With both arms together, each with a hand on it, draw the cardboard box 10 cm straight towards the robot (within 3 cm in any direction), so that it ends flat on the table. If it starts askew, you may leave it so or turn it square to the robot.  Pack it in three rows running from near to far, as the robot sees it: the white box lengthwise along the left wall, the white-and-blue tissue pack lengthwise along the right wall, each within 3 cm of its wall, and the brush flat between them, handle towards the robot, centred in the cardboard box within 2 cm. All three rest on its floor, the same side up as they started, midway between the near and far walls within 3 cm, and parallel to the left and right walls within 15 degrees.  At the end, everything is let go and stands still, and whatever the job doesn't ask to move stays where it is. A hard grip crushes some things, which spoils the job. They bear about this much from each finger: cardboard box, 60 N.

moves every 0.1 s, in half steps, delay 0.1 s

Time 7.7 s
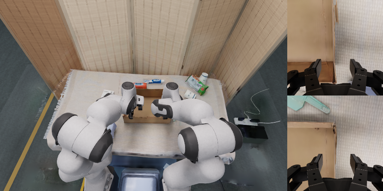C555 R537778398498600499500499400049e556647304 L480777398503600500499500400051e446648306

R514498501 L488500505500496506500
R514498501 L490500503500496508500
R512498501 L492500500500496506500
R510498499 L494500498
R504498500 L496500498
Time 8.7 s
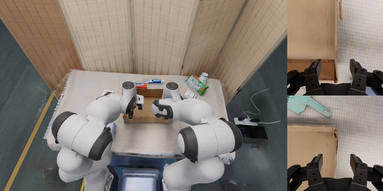C555 R539778399500600500501500400049e556647304 L479777399500600500501500400051e445648307

hold
hold
hold
hold
hold
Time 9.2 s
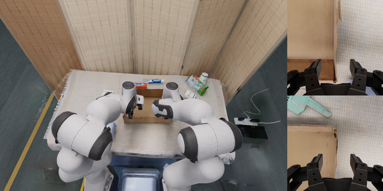C555 R539778399500600500500500400049e555647305 L479778398500600500501500400051e445648308

hold
R498518496 L498520502
R496540496 L496540502500502500500
R496564496 L498564502
R496584496 L504582502
R498588498 L510582501502500494500
R496582498 L514574501502500492500
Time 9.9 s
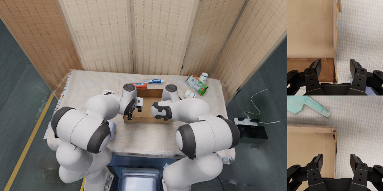C555 R539785398501600500501500400049e554648309 L476786398496600500500500400051e442649315

R496560500500502502460 L518554503501500490460
R494540502500502502460 L518534503502500492460
R494522502500500504460 L514518505502498492460
R494510504500500504464 L512506507504498494462
R494504504502500504474 L509498510504498496472
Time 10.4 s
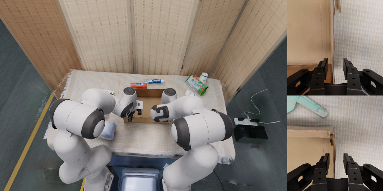C555 R539791398502600499499499400016e552649315 L477792397498600498499498400018e437650325

R494502504502500504483 L509496510504500496482
R493500488502500504493 L508494496504500496492
R494500472 L509494477504500496494
R493500450 L507494454504500496494
R492502428 L506496434504502496494
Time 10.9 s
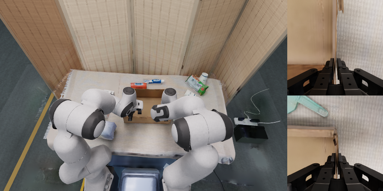C555 R539791397501600500499500400004e552648313 L477791397499600498501498400006e438649322

R491504408 L506498418
R490506398 L503498408506502500494
R488504398 L503498408508504502494
R487504401 L501498412508504502494
R485506411 L500498424508504502494
